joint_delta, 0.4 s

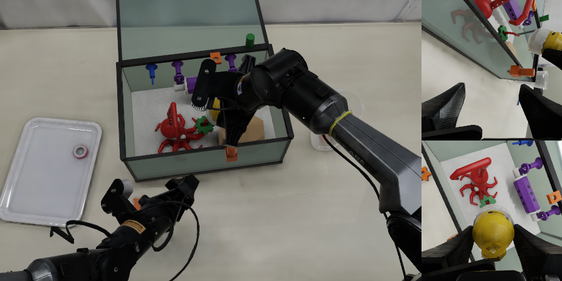R joints 35 104 -87 5 55 -43, 352 -23 207, 27 29 -92, 95 -26 19, 52. L joints -66 76 -19 -66 -28 -30, 203 67 156, 66 -45 -61, 31 -57 76, 73. Camera 3 4 852, 40 1 -92, -2 -100 -1

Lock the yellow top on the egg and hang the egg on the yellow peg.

R524562435316538476459 L562494512604572649499
